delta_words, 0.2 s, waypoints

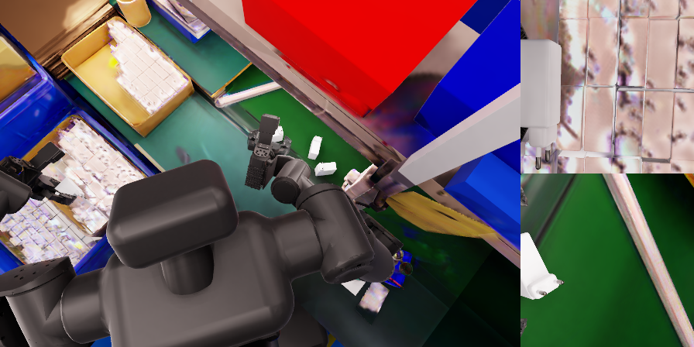R 44 964 375, 17 73 66, 97 0 -25, 85. L -620 999 194, 6 100 1, 77 -4 -64, 63. Camera 1056, 0 97 25, 100 0 0

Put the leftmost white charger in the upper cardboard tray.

R down 1 near 1 tipaway 0 L left 22 down 7 near 17 tipnear 1 cw 1 tipleft 4 close 13
